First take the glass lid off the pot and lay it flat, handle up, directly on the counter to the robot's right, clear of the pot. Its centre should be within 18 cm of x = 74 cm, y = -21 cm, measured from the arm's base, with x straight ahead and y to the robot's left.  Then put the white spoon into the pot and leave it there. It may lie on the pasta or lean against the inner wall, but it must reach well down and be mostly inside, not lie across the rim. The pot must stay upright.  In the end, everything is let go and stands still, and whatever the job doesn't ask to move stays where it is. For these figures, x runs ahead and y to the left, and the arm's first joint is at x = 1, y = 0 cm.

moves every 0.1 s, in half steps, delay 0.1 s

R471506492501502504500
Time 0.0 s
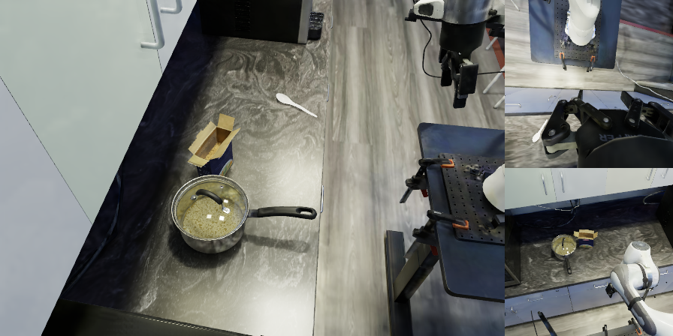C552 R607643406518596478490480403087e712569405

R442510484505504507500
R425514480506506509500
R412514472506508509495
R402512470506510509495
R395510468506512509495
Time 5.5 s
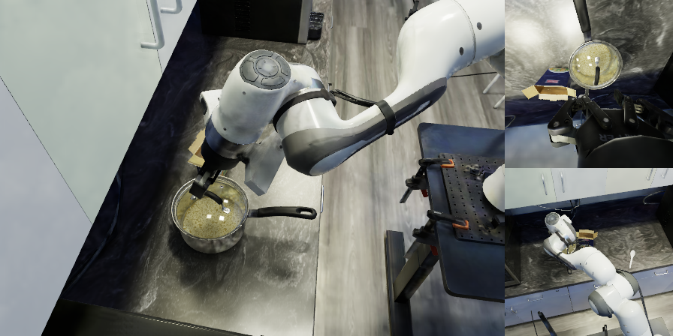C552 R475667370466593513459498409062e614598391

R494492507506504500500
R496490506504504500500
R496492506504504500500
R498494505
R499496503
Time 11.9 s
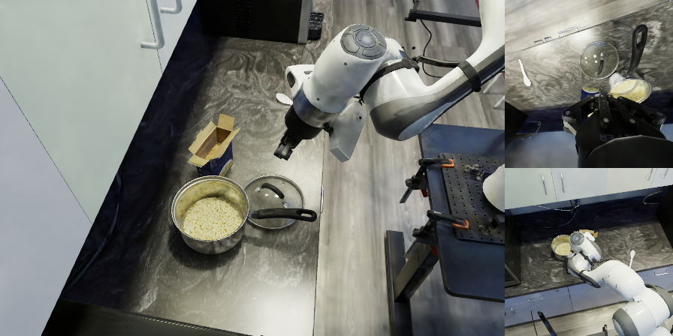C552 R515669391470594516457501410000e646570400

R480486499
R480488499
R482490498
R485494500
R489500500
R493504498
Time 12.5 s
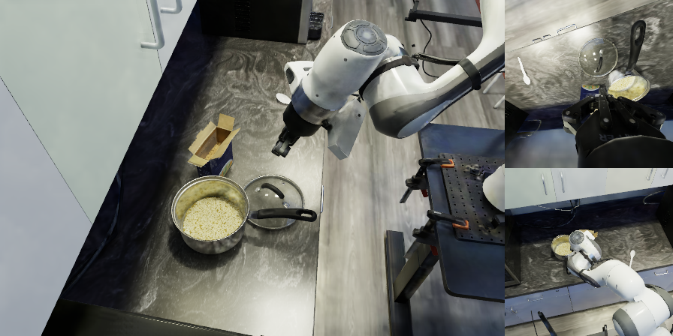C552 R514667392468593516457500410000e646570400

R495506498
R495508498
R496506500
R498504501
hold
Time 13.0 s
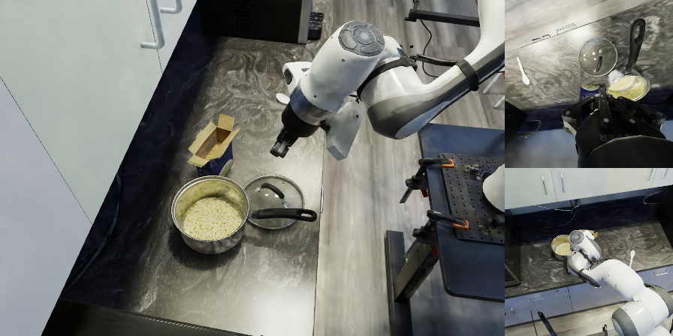C552 R513668391468594516456500410000e645570400

hold
hold
hold
R501528497494504490540
R500560496488508481540
R499566496489508478540
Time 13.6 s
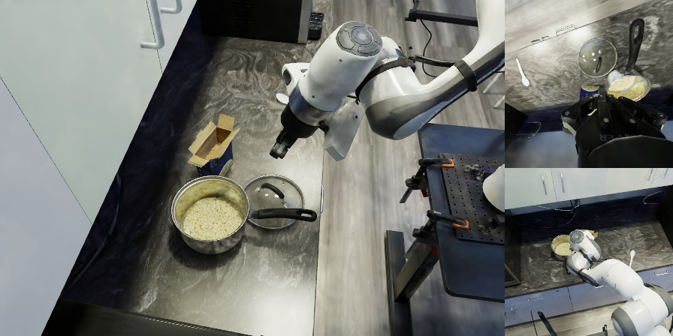C552 R514670391472595513454499411013e643571400

R493580498488508475539
R491586499486508471529
R490584502485508472520
R490584502485508472510
R491580499485508474500
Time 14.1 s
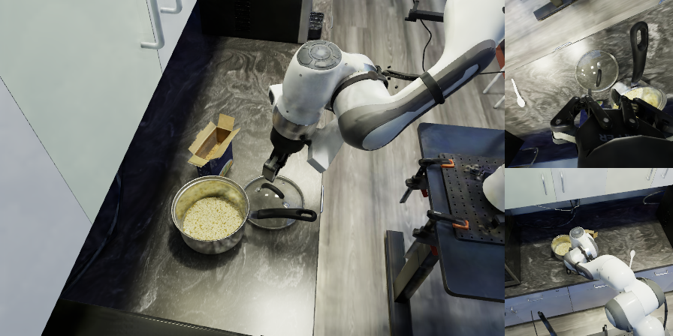C552 R514686390488599506447499415052e633578399

R492572497487506477500
R492560497488504479500
R493536498490500487500
R494528500493498492500
R497522499496498495500
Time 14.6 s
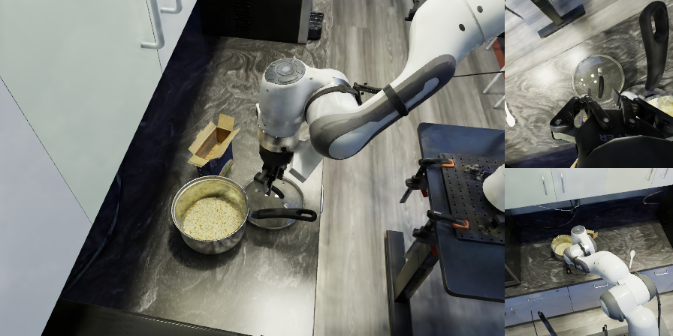C552 R513698390499600501443500418052e624584399

R502520499497498497500
R502520499
R500520500
R497520499
R496520500
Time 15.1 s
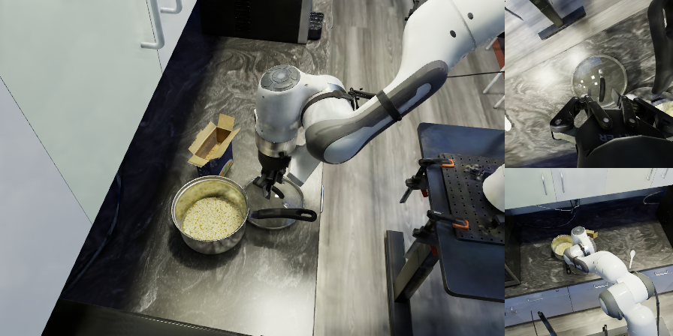C552 R514701390501600501443501418052e622586399

R496514500
R496510500496498501490
R496506500496498501490
R494504500496498501481
R494502500496498501488
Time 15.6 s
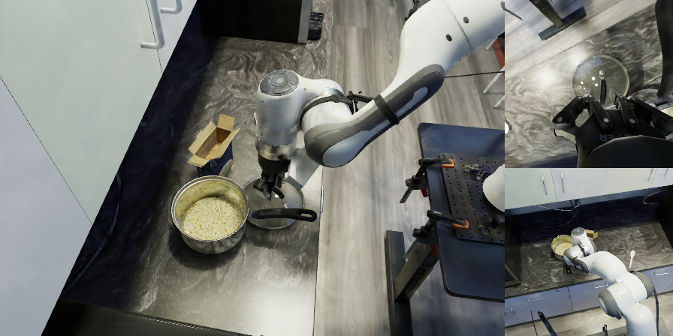C552 R514703390501600501443502418039e621587399

R494502500496498501461
R496502500496498501470
R496502500496496501472
R496502501496496501482
R496502501498498501486
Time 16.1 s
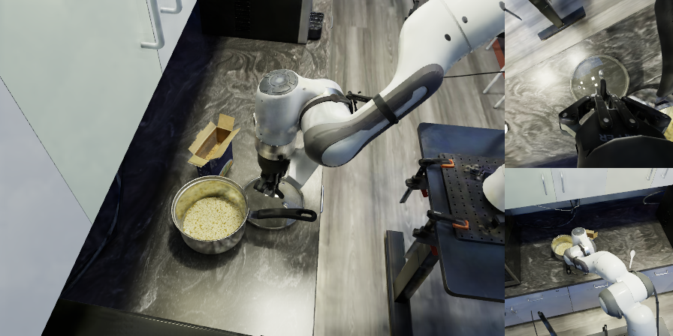C552 R513703389501600500443501418014e621587400

R498502501498498501486
R497502499500500500486
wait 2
R503476503
R507448506
R522440530
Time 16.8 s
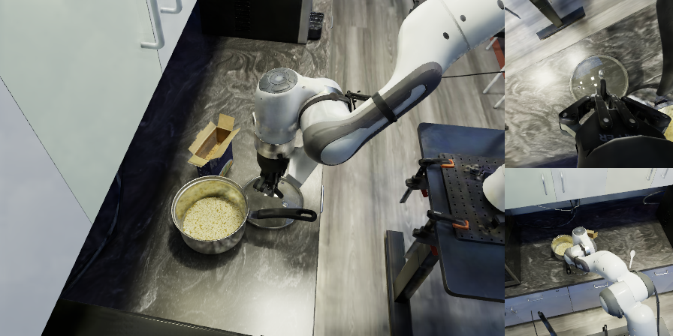C552 R513703390501600499444500417014e622587401

R541434555
R562432575
R563444561
R559448569
R551452575
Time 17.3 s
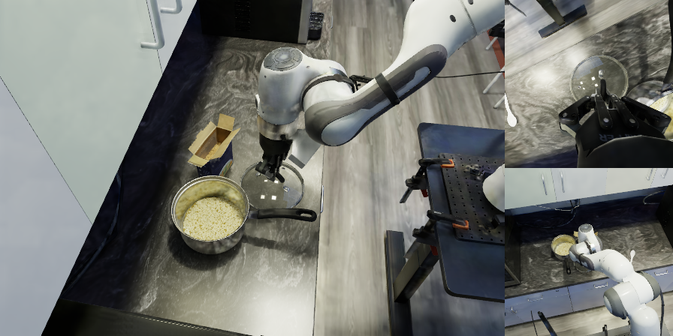C552 R515697400499600499443499418014e625584404

R544454586
R540458570
R528460573
R520460574
R511458582
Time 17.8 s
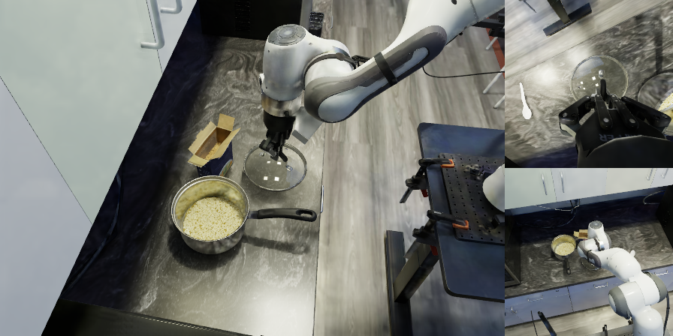C552 R517694414499600499444499417014e627582408

R508460565
R497462568
R487466570
R475470579
R478476564
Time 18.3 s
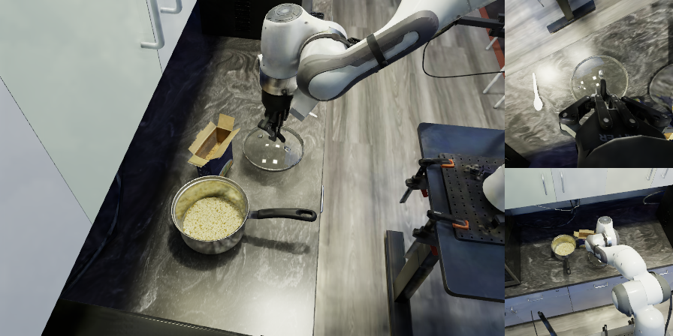C552 R515691428499600499444499417014e626583412

R472480567
R468484571
R460484578
R467484564
R464488566
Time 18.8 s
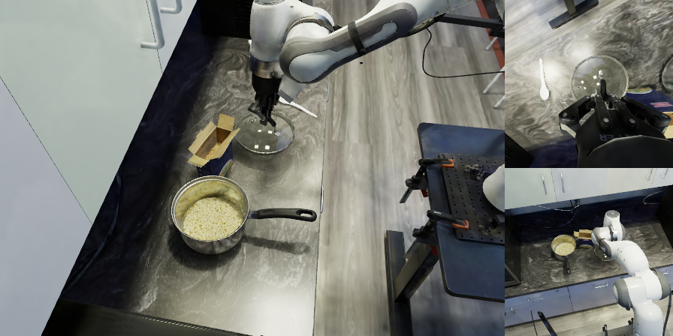C552 R509691442499600499443499418014e621589416

R462492568
R456494575
R464492561
R466508556
R470518548
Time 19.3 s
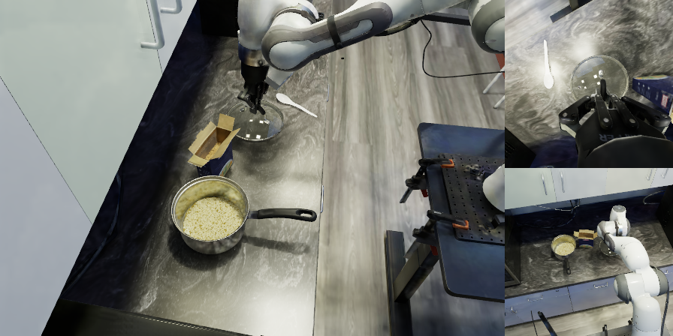C552 R502693454499600499443499418014e615598421

R472522543
R477520539
R482508531
R488504520
R495500509
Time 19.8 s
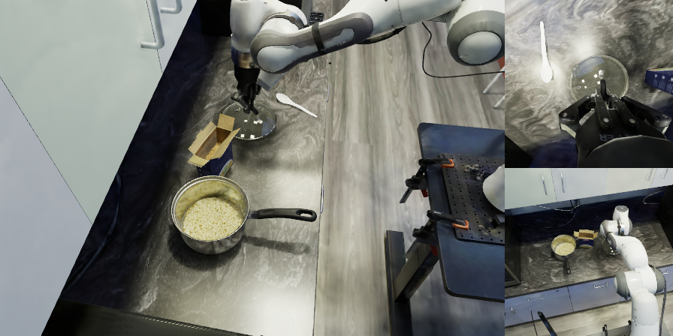C552 R498701460500600499443499418014e610606425

R499498503
R501496502
R501494502
R501496502
R503502503
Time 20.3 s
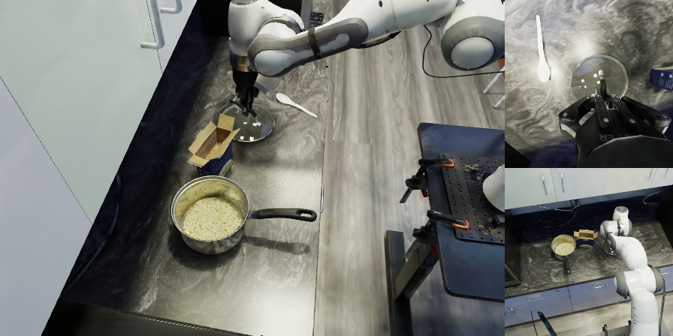C552 R498704461500600499443499418014e609609425

R503504503
R503504503
R505504502
R505504502
R505504502
R505504502
R505502502
R505502502
R505502502
R505502502
R505502502
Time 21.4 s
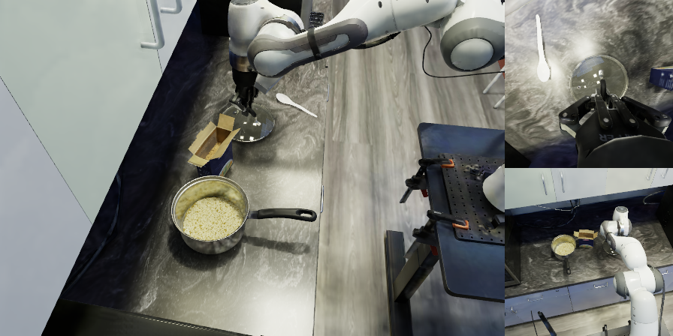C552 R498704461500600499443499418014e609609425

R504502500
R504502500
R504502500
R504502500
R504502500
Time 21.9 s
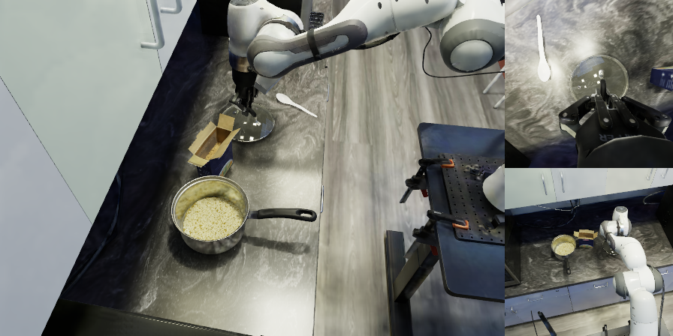C552 R498704461500600499444500417014e609609425

R504502500500500500528
R504502500500500500528
R504500500500500500527
R501490497500500500517
R497452497501498502508
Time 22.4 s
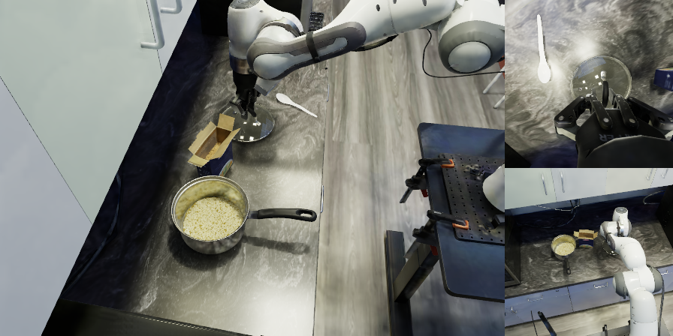C552 R498706461502600499443500418042e609609425

R497418497
R517394506507500512500
R522406506510502513500
R548402513515502522500
R575432520518504525500
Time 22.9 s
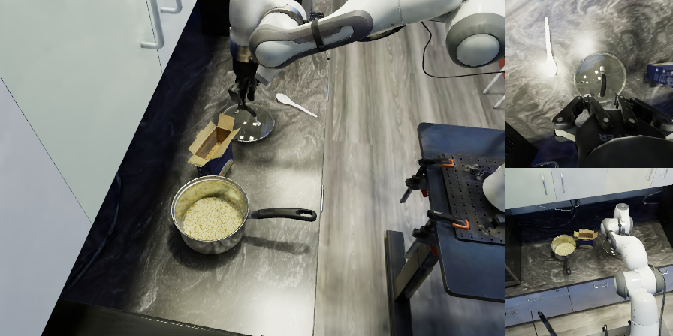C552 R497694464495600503443500418042e613602423

R599456523522504528500
R612474518519504527500
R621492513519506527500
R621504508519506527500
R613508503517506528500
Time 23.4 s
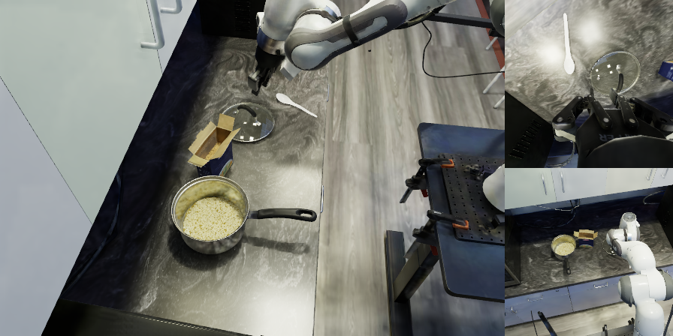C552 R510692474480596517441502419042e625586420

R610514500518506529500
R601516499516504530500
R593516496515504528500
R570506487509502522500
R555500483505502519500
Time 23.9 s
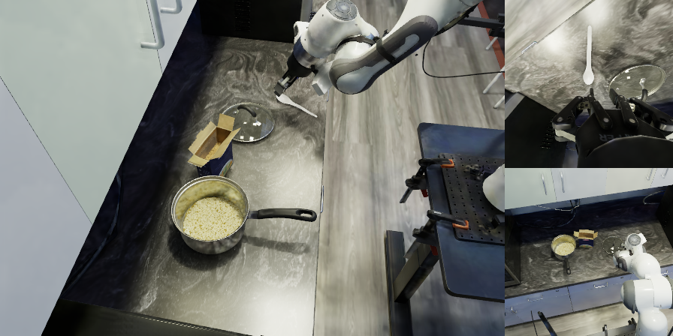C552 R526699480467590530439503421042e632579418

R543494483505502519500
R537494485505502519500
R534496482505502517500
R527496481504502516500
R521496481501500514500
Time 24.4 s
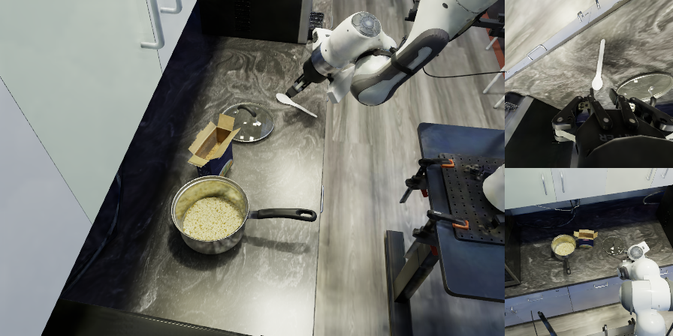C552 R533701481461585535437503422042e633578416

R515498483501500513500
R514500486501500513500
R513502489503500512500
R509502486502500510500
R503502481499500509500
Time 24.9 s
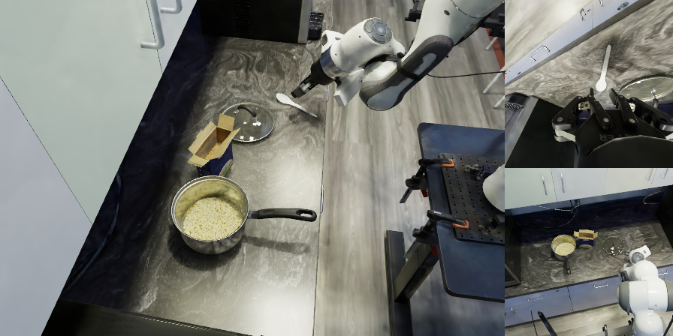C552 R537702482458583537437503422042e632579414

R498498479497500508500
R496494480497500508500
R497492482497500508500
R497494482497500508500
R497496482498500505500
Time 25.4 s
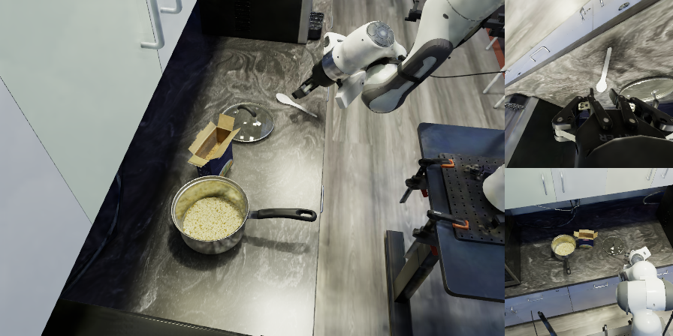C552 R537702482456582537437501423042e631579413

R500496485
R500496489
R500494496
R503494501
R503494503
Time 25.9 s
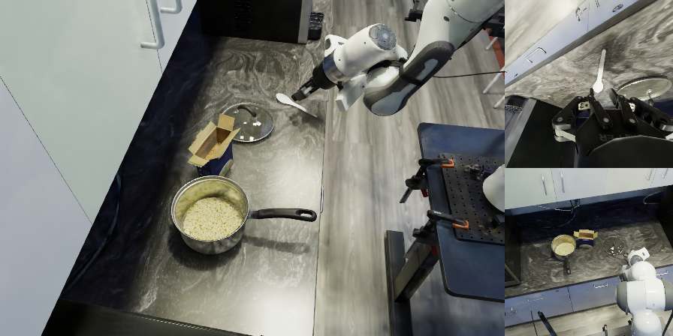C552 R536702480455581537437500422042e631579413

R503494501
R502496499
hold
hold
hold
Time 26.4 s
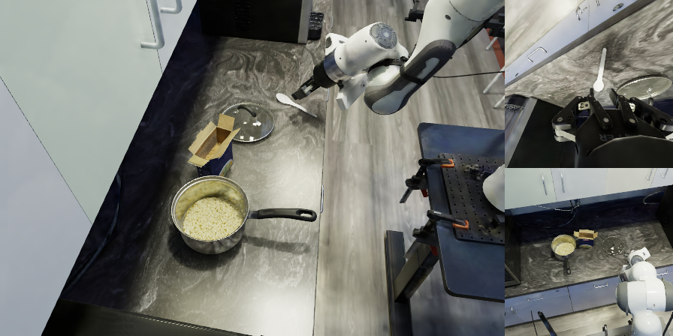C552 R536702480454581537437500423042e632578413

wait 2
R507520495500496500500
R512534491
R513542489500494500500
R507546491501492502500
R500538496501494502500
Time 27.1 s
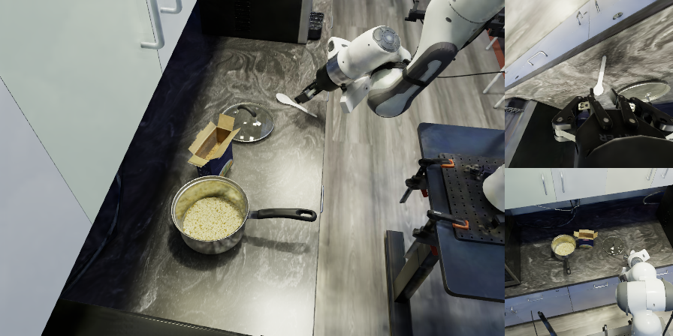C552 R539705477455582535438500421042e631579413

R497536503
R492532507
R490532508
R490532506
R490534506501496502500
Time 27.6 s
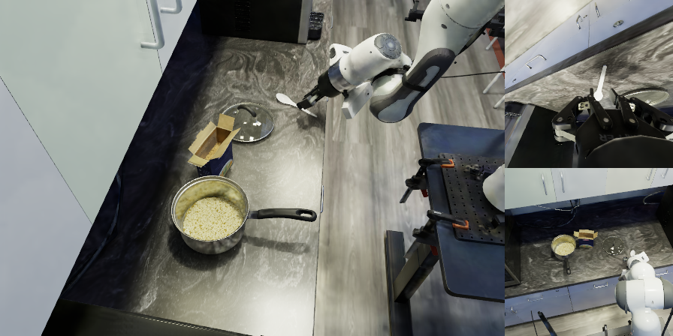C552 R540709477455582535439500421042e629581413

R488530509
R488526509
R487520511
R485516510501498504492
R484514508501498504492
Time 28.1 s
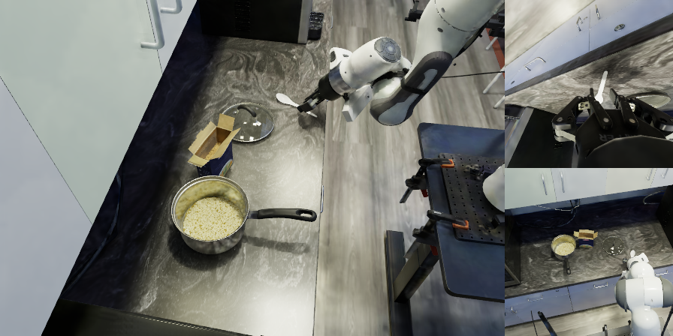C552 R541711477455582534440500420040e628582414

R484514508501498504488
R485514510501498504494
R487514510503498501490
R489512511503500501494
R491506506502500499472
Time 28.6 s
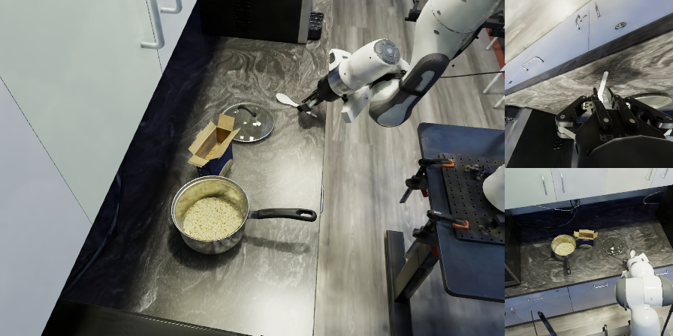C552 R540713477453582534440500420022e626583415

R494502502500500500478
R498498501500500500479
R501496502500500500489
R504498500500500500490
R504498499500500500490
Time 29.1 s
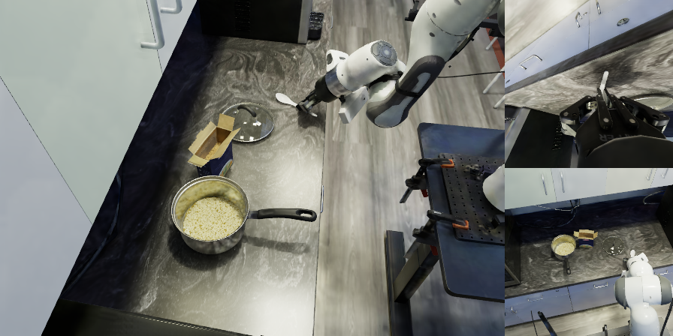C552 R538714478453581534440500420010e625584415

R504498499500500500490
R504498499
R503498497
R503498497
R503498497
R503498497
R503498497
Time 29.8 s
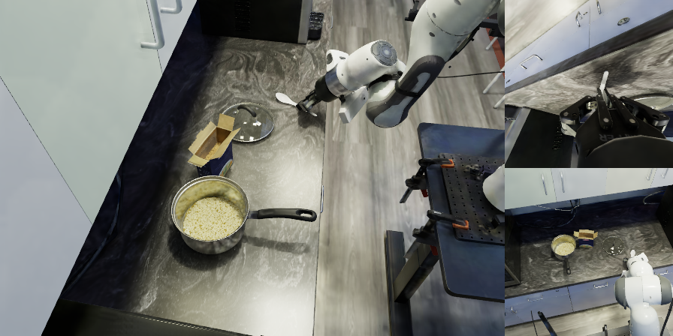C552 R539714478453581535440500420010e625584415

R503498497
R503498497
R503498497
R503498497
R503498497
R501498497
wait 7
R501458497499498498490
R500416494499496496490
R495390459497492493490
R493378421496488489490
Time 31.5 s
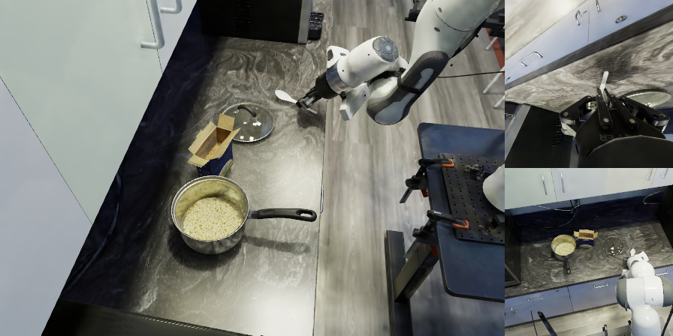C552 R537706477453581534442500419010e631580414

R495402399495486487490
R497430394495486487490
R499454404495488487490
R503474437497492488490
R498478445500494489490
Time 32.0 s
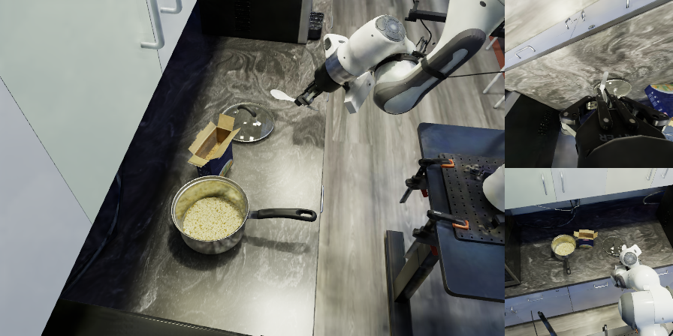C552 R534692457455585526449500414010e644571409

R493478443501494491490
R486474432499494492490
R487476445499496492490
R483474445499496492490
R477472442499496492490
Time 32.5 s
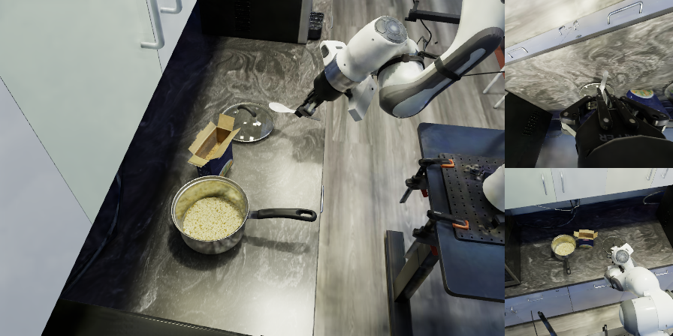C552 R533689443458588522456501410010e649568406

R470470430499496492490
R472474444500498494490
R468474441500498494490
R466474440500498494490
R462474431499498492490
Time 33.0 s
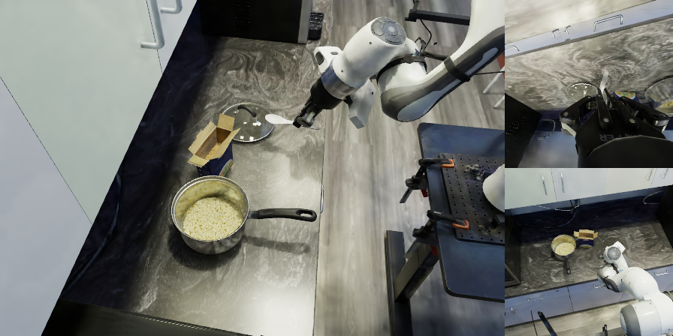C552 R530685429460590518462502408010e652567405

R465478445500500494490
R462478442500500494490
R460478441500498494490
R454476432499496492490
R458482448502498493490
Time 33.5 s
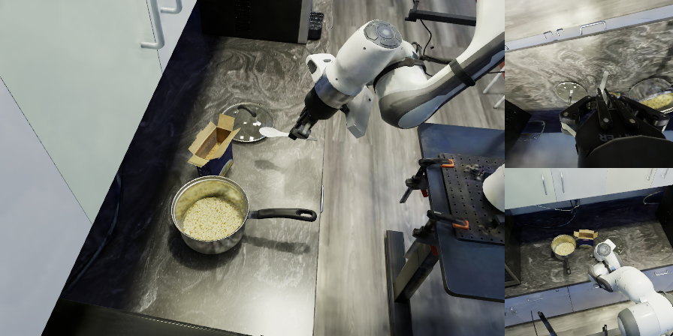C552 R525681415463592514466500406010e651567403

R452484448502496493490
R447488446503496492490
R438490436503494490490
R444494449503496492490
R436496448503496492490
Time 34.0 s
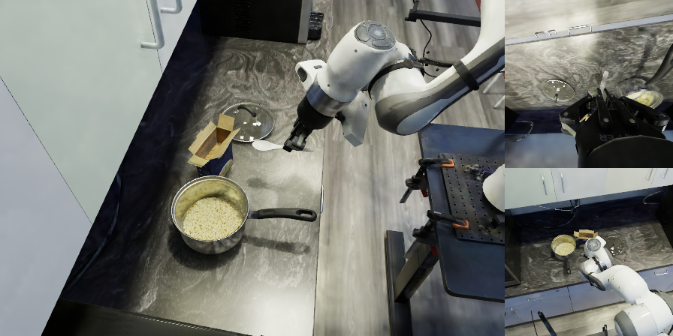C552 R520676401466594510471500404010e649568399

R432498447503494492490
R427496439503494490490
R433500451503496492490
R425502452503496492490
R419504452503494490490
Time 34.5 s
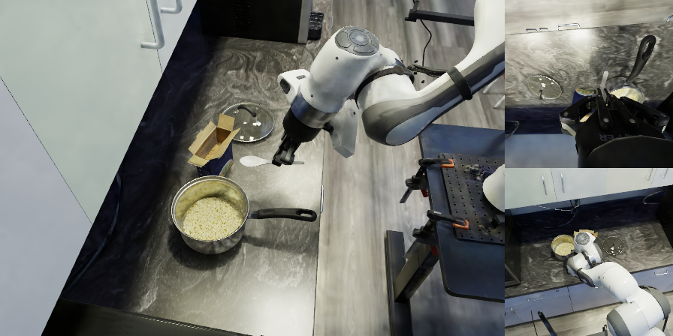C552 R513674389470595507476500403010e643572395

R410504447503494490490
R417508459503496492490
R409514465503496492490
R402520470502494493490
R394522471501494491490
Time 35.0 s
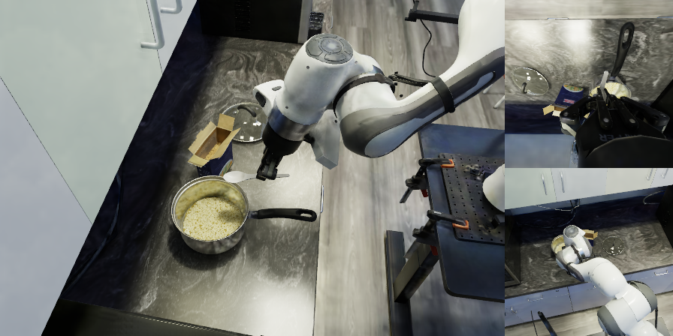C552 R503673378474596504482499402010e634578390

R403524478502496493490
R408528485502496493490
R415530491502498493490
R421528495502498495490
R426526499502498495490
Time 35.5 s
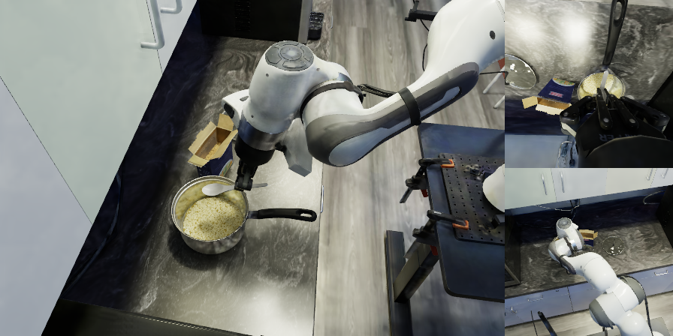C552 R492674373477597502487499401010e624587387

R436526501
R445524502
R450524504501502497490
R455524505
R457524504501500497490
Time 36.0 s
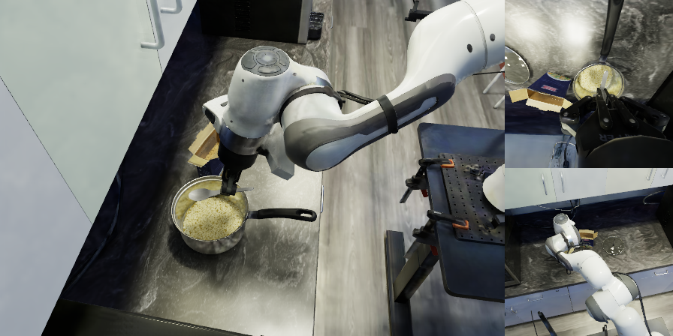C552 R485675371478598502488499401010e618594387

R459524505
R464522506
R471522509
R476520509
R481520512
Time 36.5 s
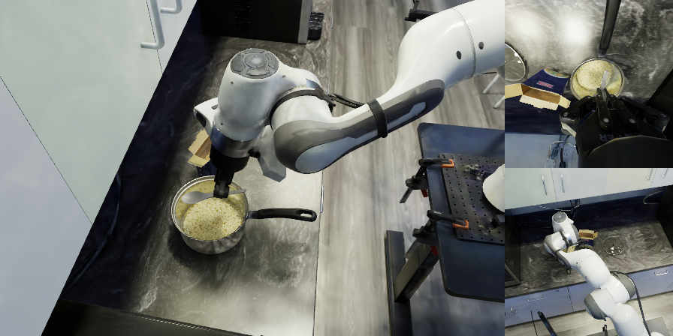C552 R482676370479598501490499401010e615598386

R483518511
R484518513
R483516511
R486508508
R490500502
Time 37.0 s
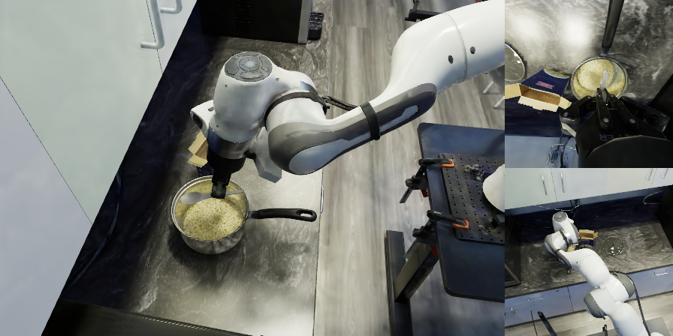C552 R481679372480598502489499401010e613600387

R495496498
R501494497
R504494499
R504498500
R505500502
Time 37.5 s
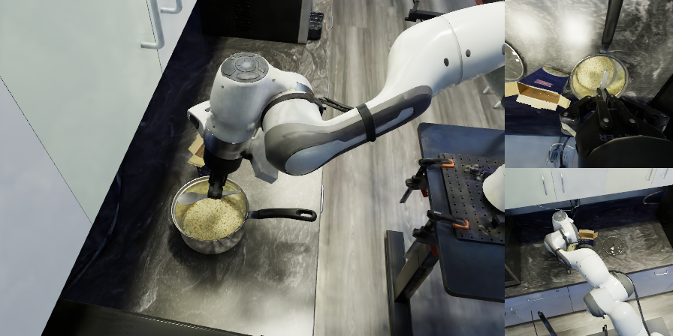C552 R479678371479598502489499401010e612602387

R505500502
R505500502
R505500502
R505500502
R504500500
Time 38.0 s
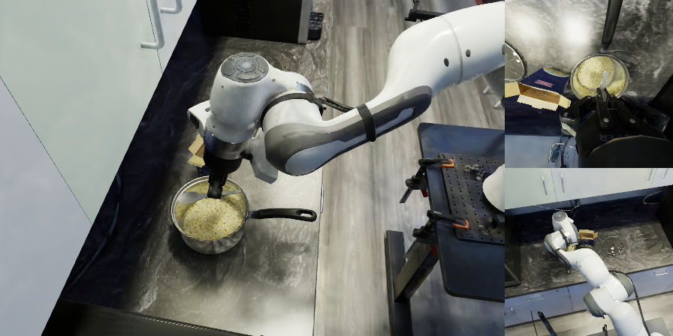C552 R479678372479598502488500401010e612602387

R504500500
R504500500
R504500500
R504500500
R504498500
R504496499
R502496499
hold
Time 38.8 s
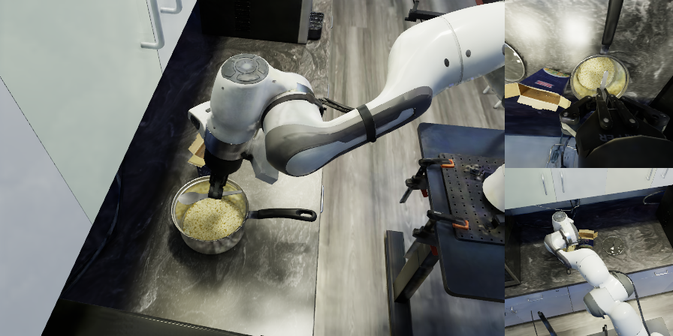C552 R480679371480598502488500401010e612602387

hold
hold
hold
hold
R498530501
R496560500
